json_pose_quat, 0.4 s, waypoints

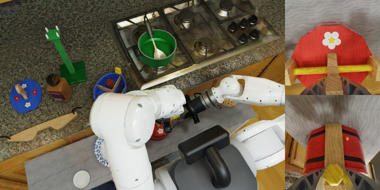R 285 -123 -13, 13 77 -62, -98 17 1, 18. L 297 -29 14, 15 -1 -99, 16 99 1, 14. Camera 1 194 977, 42 -20 -89, -43 -90 0
{"right": {"position": [0.285, -0.123, -0.013], "rotation": [0.330, -0.577, 0.691, 0.283], "gripper": 0.018}, "left": {"position": [0.297, -0.029, 0.014], "rotation": [0.073, 0.083, 0.994, -0.001], "gripper": 0.014}}

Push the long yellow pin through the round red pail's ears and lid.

{"right": {"position": [0.286, -0.116, -0.011], "rotation": [0.335, -0.578, 0.687, 0.285], "gripper": 0.001}, "left": {"rotation": [0.073, 0.083, 0.994, -0.002], "gripper": 0.000}}
